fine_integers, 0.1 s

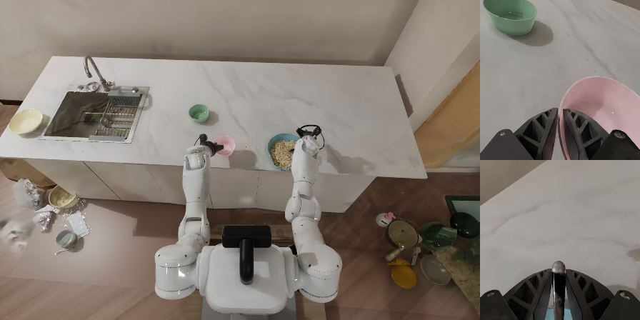R 736 -331 83, 76 -24 -60, -53 -76 -37, 11. L 658 169 85, 73 -17 -66, 1 -97 26, 5. Camera -124 6 1239, 52 2 -86, 1 -100 -1
73609,-33052,8258,-25338,10498,-13735,1124,65844,16879,8452,26618,1622,11490,499

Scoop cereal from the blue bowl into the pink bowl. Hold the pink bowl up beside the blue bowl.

73539,-32323,9158,-25372,9919,-14697,0,66160,14359,10712,26241,0,11224,0
